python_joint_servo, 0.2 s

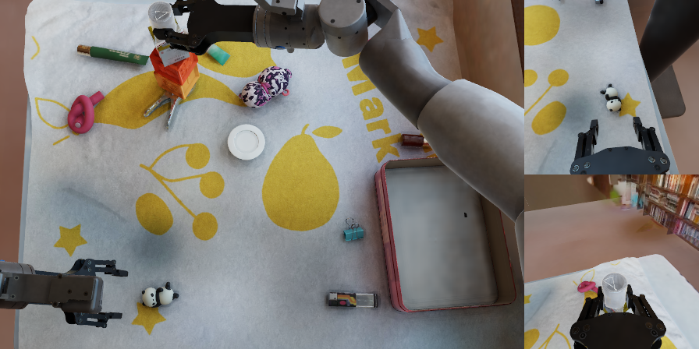R joints 61 13 -83 -46 58 -8 42, 546 129 211, 18 95 -26, 98 -18 0, 31. L joints -39 91 92 -119 -21 -6 -36, 170 207 78, -6 -64 -77, -100 8 0, 54. Camera 154 9 846, 25 -3 -97, -1 -100 2
right.servo_j([1.064, 0.226, -1.444, -0.795, 1.013, -0.142, 0.734])
right.gripper.move(0.031)
left.servo_j([-0.688, 1.581, 1.597, -2.073, -0.369, -0.107, -0.630])
left.gripper.move(0.054)

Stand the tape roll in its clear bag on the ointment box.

right.servo_j([1.059, 0.208, -1.448, -0.765, 1.009, -0.156, 0.745])
right.gripper.move(0.025)
left.gripper.move(0.052)
